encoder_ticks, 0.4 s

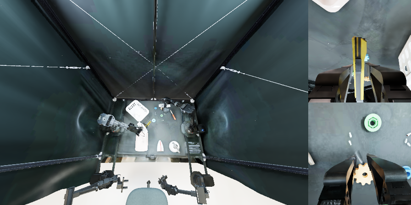R joints -45 25 2 15 75 -141, 242 -144 58, -32 2 -95, -4 100 3, 16. L joints -13 2 33 43 44 92, 18 73 107, 41 -40 -82, 70 71 0, 20. Camera -241 1 1259, 45 -1 -89, 1 -100 2
1538,2336,2071,2214,2902,439,16,1905,2066,2428,2535,2545,3097,20

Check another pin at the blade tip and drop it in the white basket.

1537,2353,2103,2208,2891,399,16,1905,2066,2428,2535,2545,3097,0
